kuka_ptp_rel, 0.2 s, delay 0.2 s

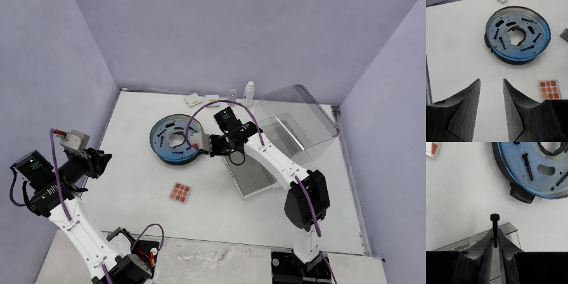R joints 40 115 103 -49 -24 -61, 352 30 146, 10 58 -81, 95 19 26, 5. L joints 49 52 60 -48 62 34, 240 369 287, 91 -29 -30, -30 -95 2, 28. Camera -83 4 943, 52 4 -86, 8 -100 1

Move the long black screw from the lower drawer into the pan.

R: PTP_REL {A1 3.74, A2 6.28, A3 6.33, A4 7.05, A5 6.54, A6 16.31}
R: GRIP(0.0)
L: GRIP(29.4)
